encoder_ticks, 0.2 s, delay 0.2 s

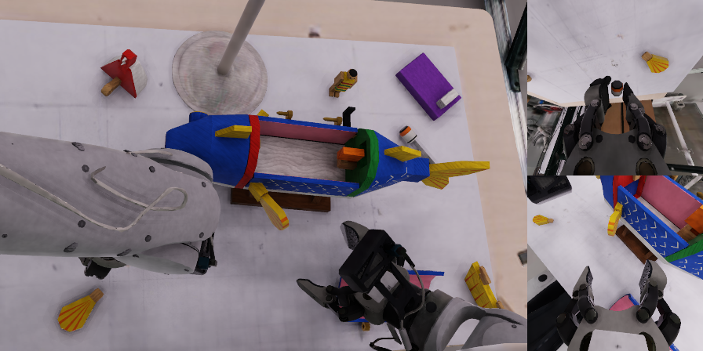R joints 93 36 -153 -104 -62 14 -3, 251 -102 89, 59 59 -55, 72 -70 3, 89. L joints 15 -64 33 -94 45 -15 -63, 280 189 66, 6 24 -97, -97 25 0, 19. Camera 147 199 852, 26 -28 -92, -8 -96 27
3109,2457,308,869,1345,2207,2013,89,2222,1323,2420,977,2556,1881,1332,19

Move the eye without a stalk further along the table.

3109,2457,308,869,1345,2207,2013,90,2179,1328,2463,1036,2666,1748,1454,0
